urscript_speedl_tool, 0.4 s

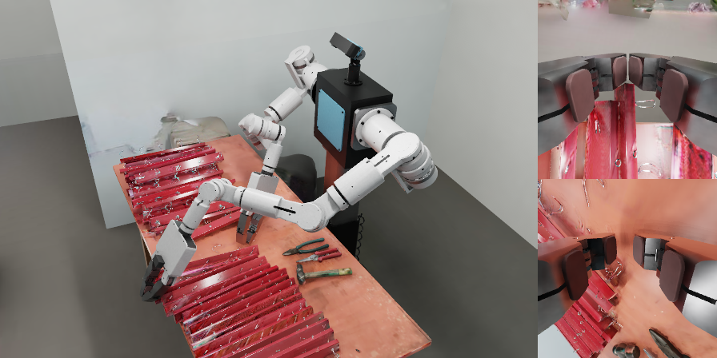R -98 1276 1426, -31 84 -45, 52 55 66, 34. L -419 1263 1128, -51 82 -26, -45 0 89, 18. Camera 1298, 0 56 83, 100 0 0

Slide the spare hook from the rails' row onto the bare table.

speedl(in_tool([-0.001, 0.008, -0.005, 0.00, -0.02, -0.03]), a=5) # right
rq_move(166) # right
speedl(in_tool([0.000, 0.000, 0.000, 0.00, 0.00, 0.00]), a=5) # left
rq_move(206) # left
